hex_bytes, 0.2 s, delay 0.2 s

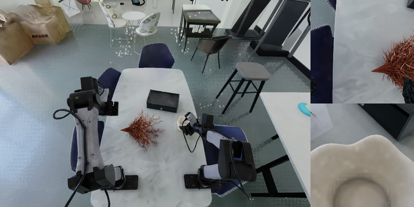R 211 773 461, -55 58 60, 73 -2 69, 74. L -233 538 393, -2 88 48, 100 0 5, 94. Camera 843, 2 77 64, 100 -2 0

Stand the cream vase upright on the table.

72B7C580B80E7E087173A800800800800800800000
